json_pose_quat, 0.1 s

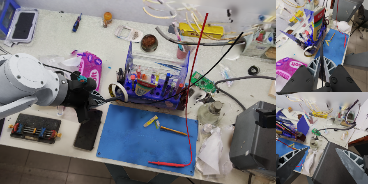R 352 -305 264, 54 13 -83, 25 -97 1, 82. L 311 148 201, 24 -50 -83, -89 -45 1, 9. Camera 121 2 790, 38 7 -92, 18 -98 0
{"right": {"position": [0.352, -0.305, 0.264], "rotation": [0.032, -0.949, -0.123, -0.289], "gripper": 0.082}, "left": {"position": [0.311, 0.148, 0.201], "rotation": [0.155, 0.816, -0.500, 0.244], "gripper": 0.009}}

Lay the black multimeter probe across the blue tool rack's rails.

{"left": {"position": [0.316, 0.140, 0.224], "rotation": [0.173, 0.816, -0.482, 0.267], "gripper": 0.005}}
